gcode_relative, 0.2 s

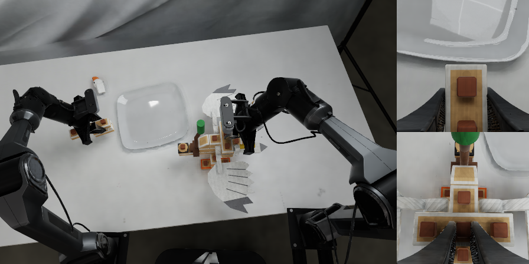R 255 -91 175, 2 49 -87, 100 -4 -1, 13. L 373 303 90, 9 -37 -93, -97 -23 0, 31. Camera -20 -13 840, 40 1 -92, -11 -99 -6

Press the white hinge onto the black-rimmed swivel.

T1 G91 G1 X-0.2 Y-0.8 Z-1.8 A0.0 B0.0 C-0.3 S0.0
T2 G91 G1 X-4.2 Y-25.6 Z7.8 A0.1 B0.0 C-1.8 S0.0
